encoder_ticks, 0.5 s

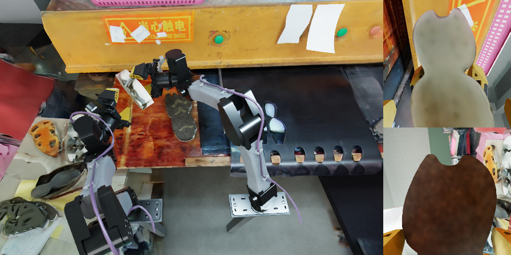R joints 34 122 94 14 -50 81, 414 194 364, 10 98 -16, -5 -16 -99, 72. L joints 21 59 20 37 41 -97, 329 241 366, 94 -34 -2, 6 12 99, 93. Camera -154 4 970, 51 -1 -86, -5 -100 -2
2430,3441,3119,2203,1480,2965,72,2287,2716,2280,2470,2510,949,93

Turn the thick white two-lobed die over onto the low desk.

2429,3441,3119,2237,1474,2970,30,2281,2726,2273,2508,2466,938,93
